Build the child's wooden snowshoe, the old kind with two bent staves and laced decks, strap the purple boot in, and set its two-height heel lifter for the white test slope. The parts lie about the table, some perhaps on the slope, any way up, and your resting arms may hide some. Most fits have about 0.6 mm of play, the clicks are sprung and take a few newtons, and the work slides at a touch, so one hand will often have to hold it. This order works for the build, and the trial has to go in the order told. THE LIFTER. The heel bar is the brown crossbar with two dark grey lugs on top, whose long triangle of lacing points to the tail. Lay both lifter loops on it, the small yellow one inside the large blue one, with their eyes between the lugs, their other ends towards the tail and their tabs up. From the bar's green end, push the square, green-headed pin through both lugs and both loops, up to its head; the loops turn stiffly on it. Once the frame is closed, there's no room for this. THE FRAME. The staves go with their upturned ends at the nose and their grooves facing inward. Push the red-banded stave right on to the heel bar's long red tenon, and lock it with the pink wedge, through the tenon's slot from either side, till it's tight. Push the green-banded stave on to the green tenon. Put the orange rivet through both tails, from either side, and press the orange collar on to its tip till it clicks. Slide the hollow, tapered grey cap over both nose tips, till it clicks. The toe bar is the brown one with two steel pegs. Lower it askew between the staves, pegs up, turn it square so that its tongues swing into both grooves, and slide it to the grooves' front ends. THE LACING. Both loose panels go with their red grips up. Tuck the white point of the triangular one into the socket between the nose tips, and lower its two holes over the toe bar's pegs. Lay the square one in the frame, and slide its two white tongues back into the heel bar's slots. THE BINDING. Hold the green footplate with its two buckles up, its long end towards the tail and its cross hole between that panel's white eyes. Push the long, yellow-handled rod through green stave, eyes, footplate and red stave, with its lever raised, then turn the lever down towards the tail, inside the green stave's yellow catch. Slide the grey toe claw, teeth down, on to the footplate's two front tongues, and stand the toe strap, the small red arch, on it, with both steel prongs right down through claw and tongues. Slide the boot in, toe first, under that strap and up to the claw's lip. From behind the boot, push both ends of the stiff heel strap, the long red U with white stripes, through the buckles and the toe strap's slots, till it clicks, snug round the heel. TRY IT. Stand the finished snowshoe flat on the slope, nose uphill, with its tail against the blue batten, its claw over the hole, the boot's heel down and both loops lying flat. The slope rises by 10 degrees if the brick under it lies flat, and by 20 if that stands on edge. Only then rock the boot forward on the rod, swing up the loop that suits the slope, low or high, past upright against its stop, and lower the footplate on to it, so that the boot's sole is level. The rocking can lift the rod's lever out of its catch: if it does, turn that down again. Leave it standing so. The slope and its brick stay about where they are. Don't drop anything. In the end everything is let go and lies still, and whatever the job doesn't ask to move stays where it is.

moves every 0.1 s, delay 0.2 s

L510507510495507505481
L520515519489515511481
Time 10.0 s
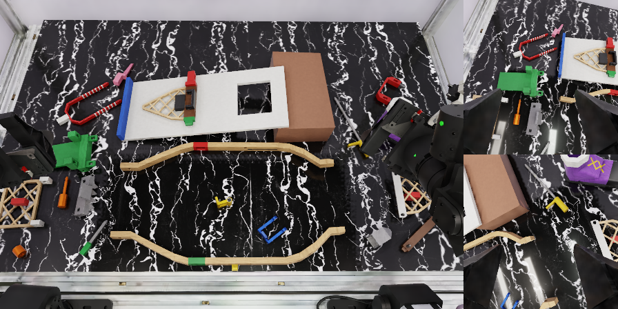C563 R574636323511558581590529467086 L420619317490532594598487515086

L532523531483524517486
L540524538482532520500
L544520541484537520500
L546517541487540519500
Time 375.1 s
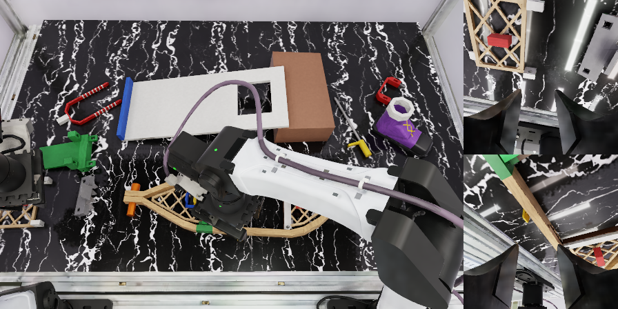C563 R509669293503600497543502590045 L404665305490597522598507517038

R481501505501476504500 L473502517506512501500
R486499506501485503500 L483494518507510503500
R490498506501493503500 L488489517507507505500
R491497504501496503500 L489488515506504505500
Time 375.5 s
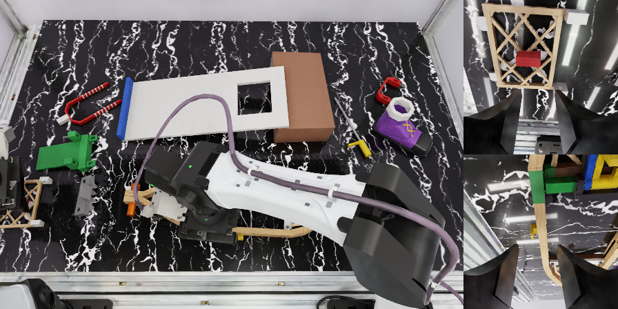C563 R503671293503600498510502600045 L394672305499598522600499509038

R492498503500497503500 L489489513505503505500
R492498502500498503500 L489489512504502505500
R493498502500498503500 L490490511504501505500
R495499500 L493494506502501504500
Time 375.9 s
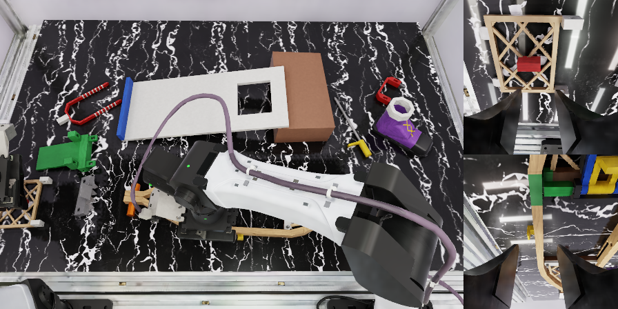C563 R502670294502600499507501600045 L393671307499597525600500505038

R497500499 L496498501
R498500499 L497499499
L498499499
hold
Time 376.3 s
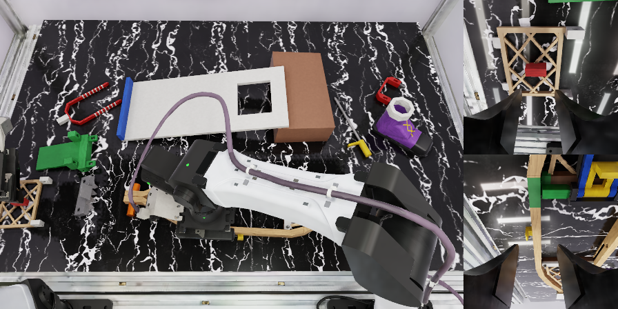C563 R501670294501600499506500600045 L391670309497596527600502504038

hold
hold
hold
hold
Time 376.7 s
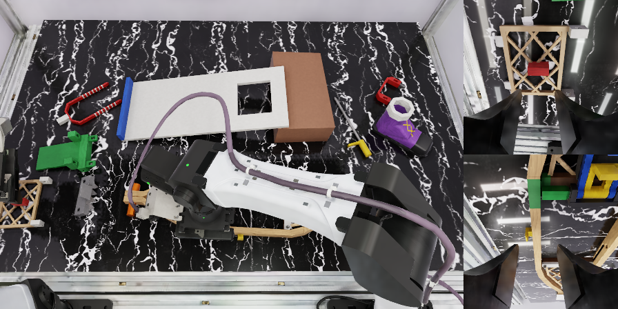C563 R501670294501600499505501600045 L391670309496596527600503505038

hold
R500508499500501501485 L500508501500499498500
R500514499500501501485 L500515503501499496500
R501518499500501501489 L501518504501500495500
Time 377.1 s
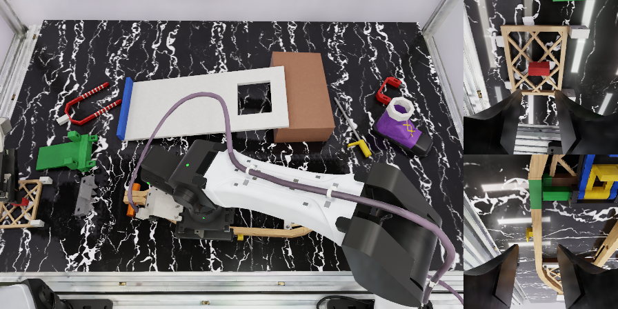C563 R501670294500600499505501600041 L391669309495596527600504505038

R505521497 L502522503500500495500
R507522496499501498500 L505524501499500495500
R506521496499501497500 L506523499498501495500
R507520496499501497500 L507522498498501495500
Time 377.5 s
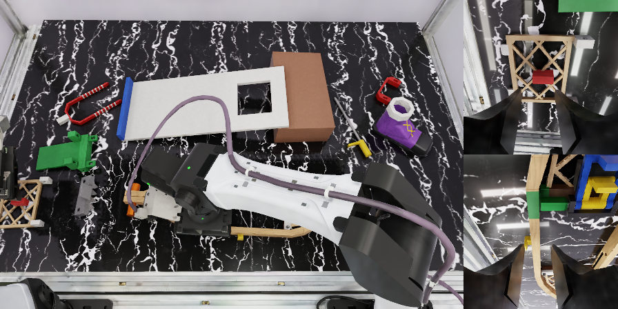C563 R499673295497600500505500600031 L389672312495596529600503506038

R507517496498501497500 L507520498498501495500
R509517496498502497500 L508520497498501496500
R509517497498502497500 L508520497498501496500
R509517496499502497500 L509520496498501496500
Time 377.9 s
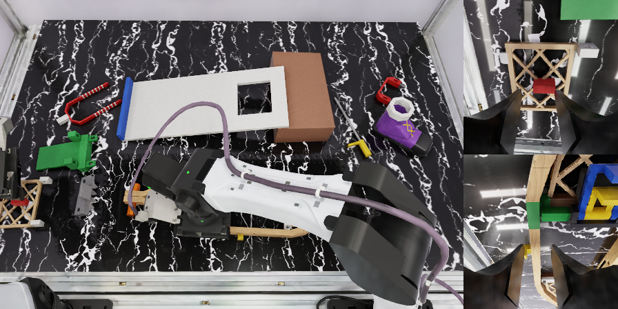C563 R498676295497600500505500600031 L388675313495596529600503506038

R510515496499502497500 L508517495498500496500
R510512496499502497500 L508515494498500496500
R510509497499502497500 L508514494498500496500
R510508497498502496500 L508514494498500496500
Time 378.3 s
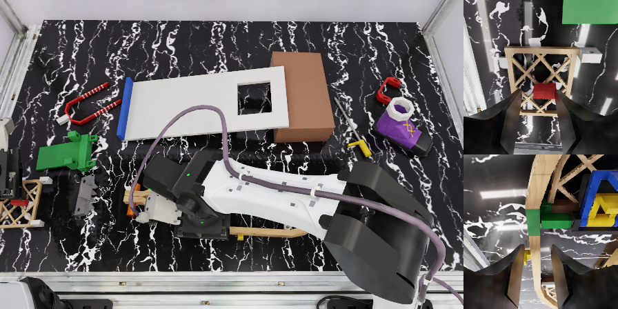C563 R498678295496600500505500600031 L388676313495596529600503505038

R510508496498502496500 L508514494498500496500
R510507496498502496500 L508514494498500496500
R508505497499501497500 L508514494498500496500
R505503499 L508514494497500496500
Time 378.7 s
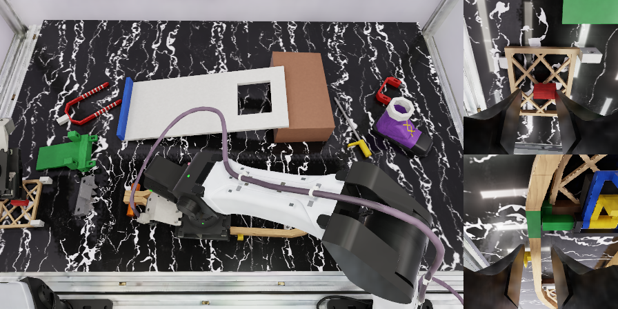C563 R499680294498600499506501600031 L388676313495596529600503505038

R502501500 L508514494498500496500
R501500501 L508514494498500496500
L508514494498500496500
R501500501500500500470 L508514494498500496476
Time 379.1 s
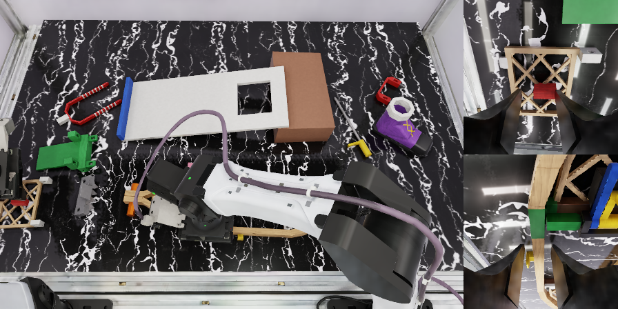C563 R501680294499600499506501600030 L388676313495596529600503506038

R500500501500500500470 L508514494498500496476
R500500501500500500482 L506513494497500497483
R500500500500500500488 L502513493496500499500
R500500500500500500488 L501513492496500499500
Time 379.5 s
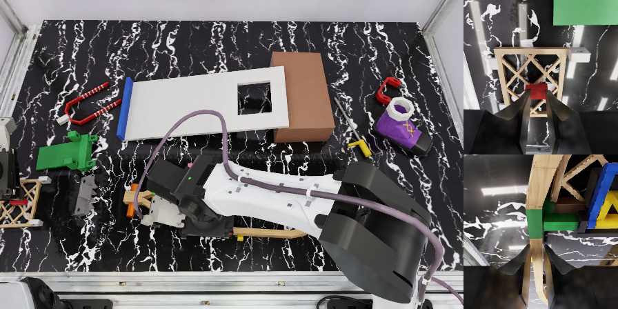C563 R500680294499600499506501600013 L390676313499595531600499505015

R499500500500500500488 L501513493496500499500
L502513493496500499500
L502513493496500499500
L502513493496500499500
L502513493496500500500
L502513493496500500500
L502513493496500499500
L501513492496500499500
L501513492496500499500
L502507491496500499500
L502501489496500500500
L502495488496500500500
L502489486496500500500
L503483485496501499500
L503478485497501499500
L501480489
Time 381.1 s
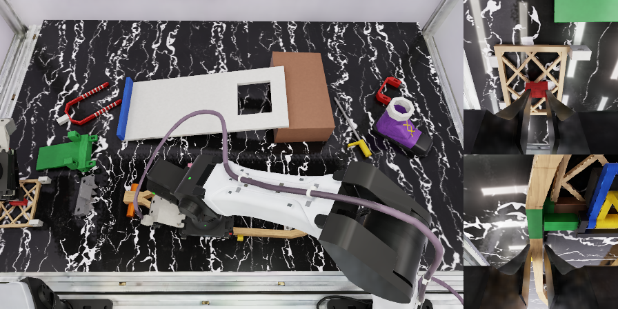C563 R500680294499600499506501600013 L391675312499596529600500505015

L500484494
L500488496
L500491497
L500491498
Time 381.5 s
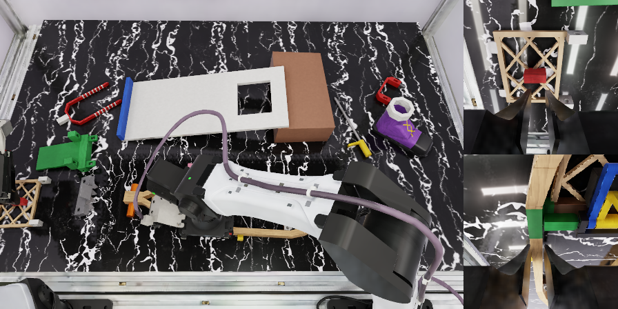C563 R500680294499600499506501600013 L391673309499596527600499505015

L499491499
L499491499
L499494499
L500497499
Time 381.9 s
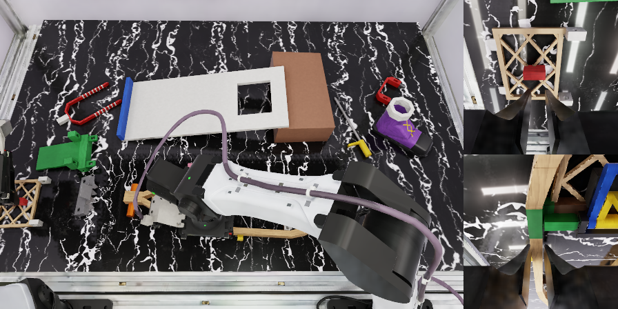C563 R500680294499600499506501600013 L391671309499596527600499505015

hold
hold
hold
hold
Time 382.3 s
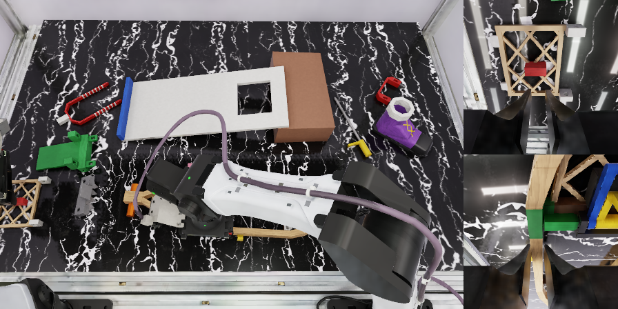C563 R500680294499600499506501600013 L391670309499596527600499505015

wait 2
L500501501500500500532
L500501501500500500532
L500501501500500500523
hold
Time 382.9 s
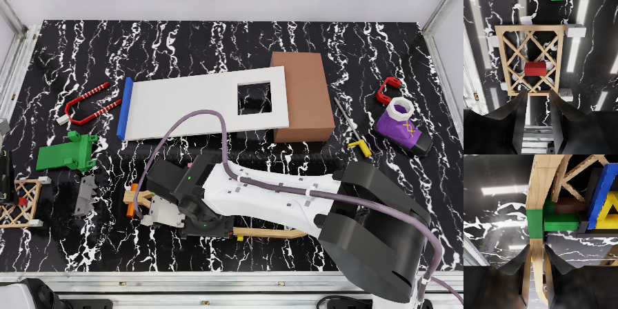C563 R500680294499600499506501600013 L391670309499596527600499505046

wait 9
L499507503
L498512504
L497515505
L498515503
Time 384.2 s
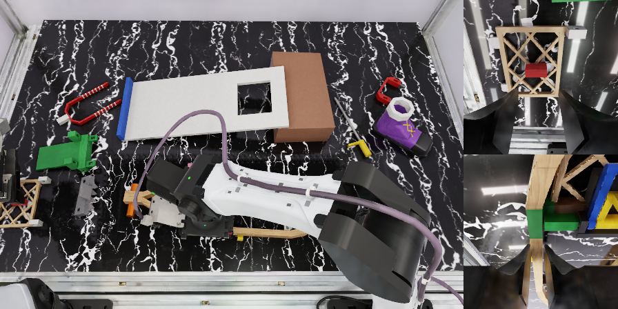C563 R500680294499600499506501600013 L390671310499596527600500505047

L500515502
L502515499
L503516497
L504514495
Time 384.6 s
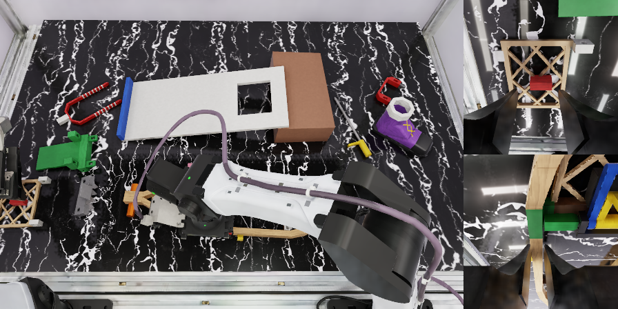C563 R500680294499600499506501600013 L388674313498596529600500505047

L504514495
L504514495
L505513494497499499500
L505511493497499498500
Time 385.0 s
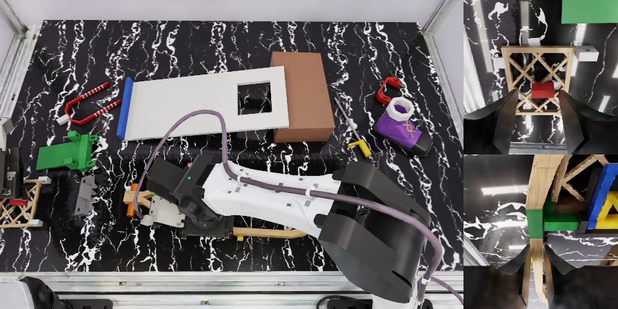C563 R500680294499600499506501600013 L388676313498596529600501505047

L505509493497499499500
L506507493
L506507493
L506507492498499499500
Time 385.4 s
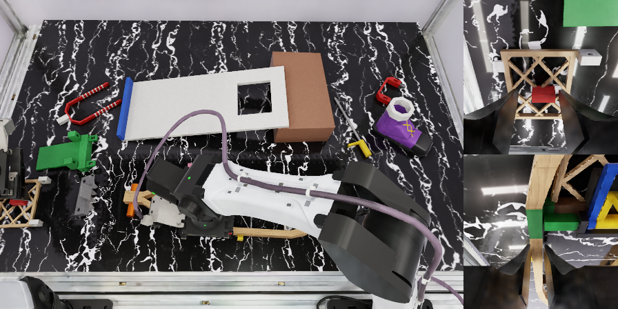C563 R500680294499600499506501600013 L388677314498596529600500505047

L505506493
L503503495
hold
hold
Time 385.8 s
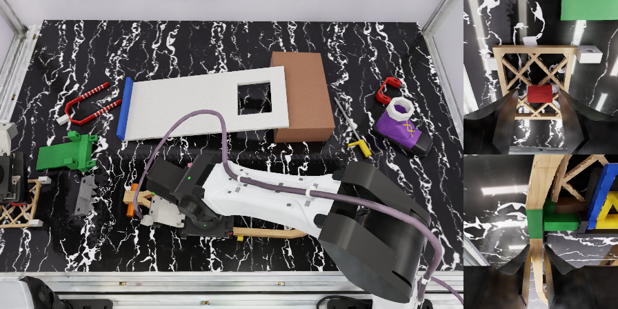C563 R500680294499600499506501600013 L389679312499596527600499506047

hold
L500499500500500500467
L500499500500500500467
L500499500500500500477
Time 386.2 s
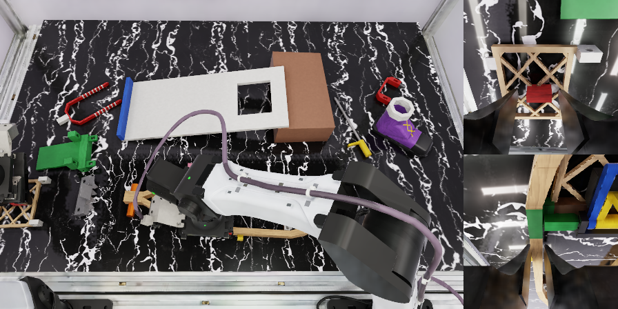C563 R500680294499600499506501600013 L389679311499596526600499506038

L500499500500500500488
L500499500500500500488
L500499500500500500488
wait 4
R500499509500499500490
R500499519
R498499528500497500490
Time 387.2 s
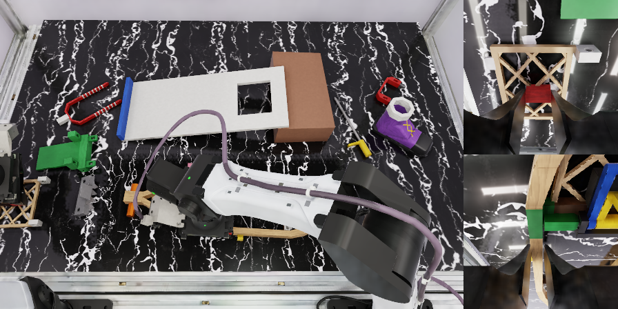C563 R500680294499600499506501600013 L389679311499596526600499506028

R500499535501496500490
R501499531502495501490
R501499530502493501490
R501499528502491501490
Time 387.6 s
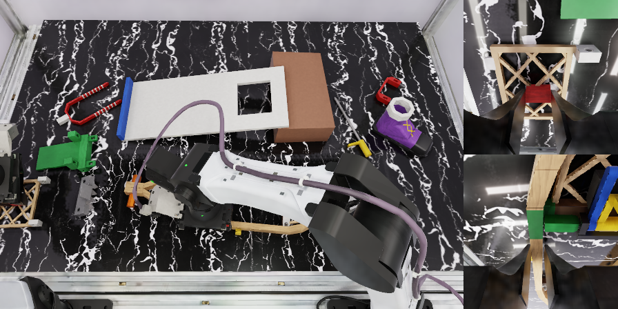C563 R500680299500600497510503599013 L389679311499596526600499506028

R500499529502491501490
R500499526502491501490
R500499524502492501490
R500499522502492501490
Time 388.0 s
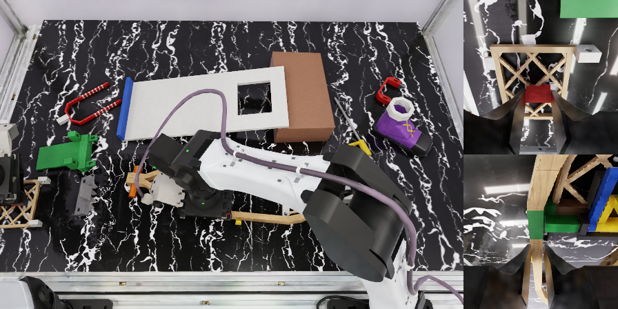C563 R500680303500600497508503600013 L389679311499597526600499506028

R499499522503492501490
R499499522503492502490
R499499523503492502490
R499499522503492502490
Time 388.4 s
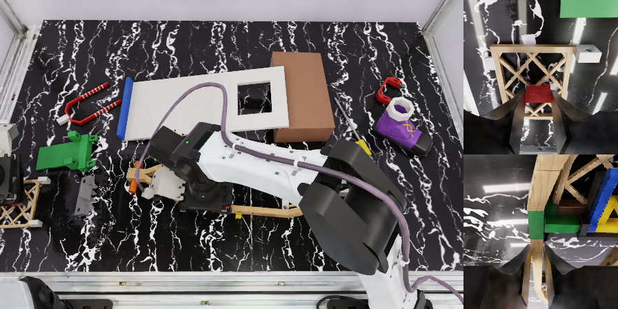C563 R500680306501600496507504600013 L389679311499597526600499506028

R499499520503493502490
R499499517503493502490
R499499515503493501490
R499499514503493501490
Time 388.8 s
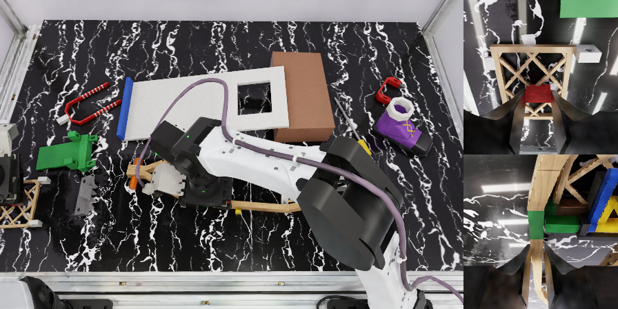C563 R500680308501600496506504600013 L389679311499597526600499506028

R499500514503493501490
R500500514503493502490
R499499513503494502490
R499499511502495502490
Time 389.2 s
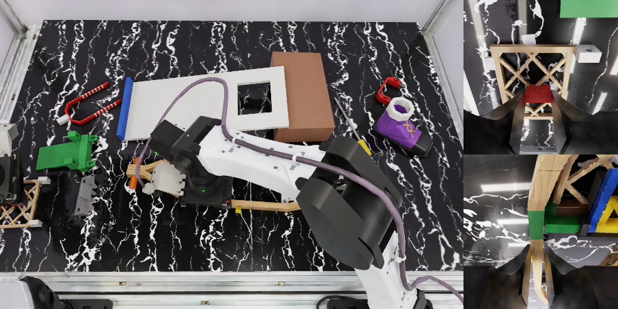C563 R500680309501600497504503600013 L389679311499597526600499506028

R498499508502496502490
R497500505502498501490
R496500503
R496499501
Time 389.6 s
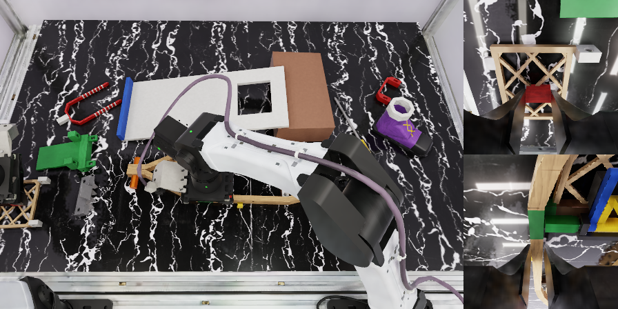C563 R501680312500600498500502600013 L389679311499597526600499506028

R496500500
R497499500
R497499500
R497500500500500501518 L500488500
R497499500500500501518 L501476498
R497499499500500501516 L509462485
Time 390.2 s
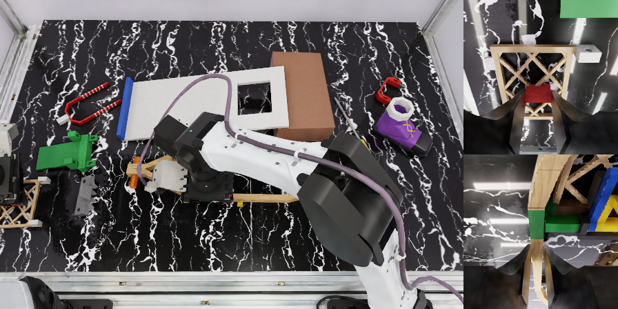C563 R500680312500600498500502600013 L389679311499597526600499506028

R503498495 L517455470
R508487492497501497500 L532455457497500498490
R508477491497501497500 L542457452495500497490
R511463493496501499500 L559472465493501494490
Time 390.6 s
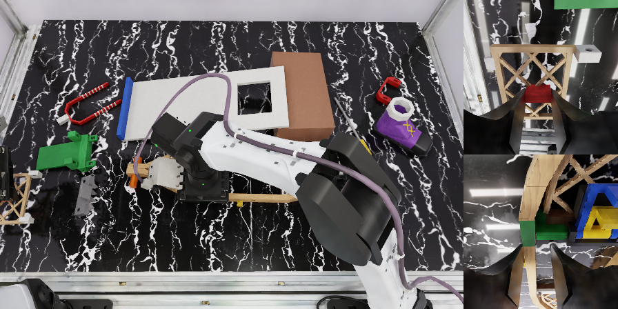C563 R498681314497600501499499600030 L392664308496595532600502506028

R514454494495500501500 L570485478491500493490
R535454498487500510500 L577498493490499492490
R553455503480499519500 L576504501490496493490
R570463506476499530500 L572505508492493495490
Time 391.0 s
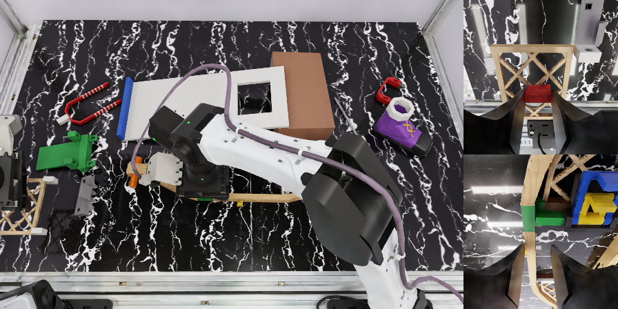C563 R499674315497600498499502600030 L413655302502595530600499496028

R579476502474497536500 L571504513493491496490
R571489493480495543500 L570504516494490496490
R559494490488495549500 L570504519496490496490
R547493489501497552500 L571504522497490496490
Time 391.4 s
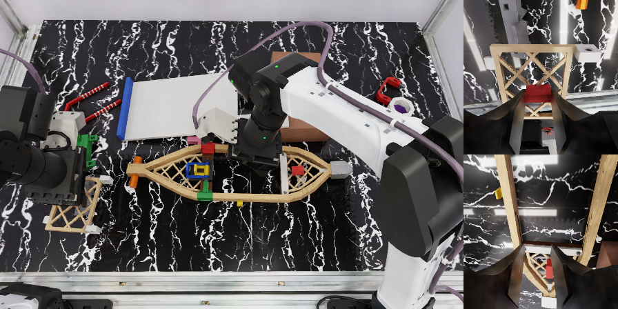C563 R525665325467593483504519598030 L438655304509597522599493493028

R539487497512501554500 L573504523498491496490
R528486501520503549500 L574504525498492496490
R521487504524505543500 L574504524498493497490
R505498500519502531500 L574504523498494497490
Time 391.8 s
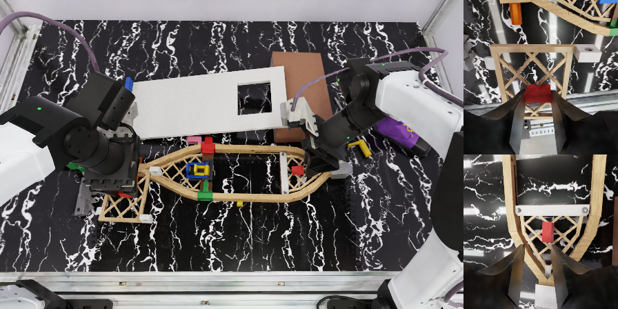C563 R545667325435575486502520598030 L458655308511598519599489494028

R493507498514500522500 L574505523498495497490
R486504497509498515500 L571511525498496497490
R486500494504499512500 L567517527497496498490
R488498492500499510500 L557529530497496500490
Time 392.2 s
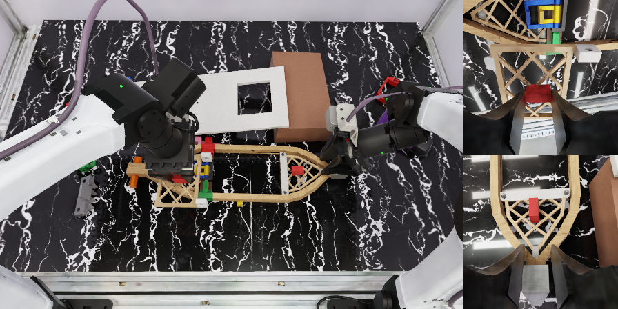C563 R551669328418557502503501600030 L486654316517597519599484495028

R488498488497500509500 L550537533497497501490
R488498486495500509500 L536537528497497502490
R488499485494500508500 L527532525498498501490
R490498487495500507500 L514521514
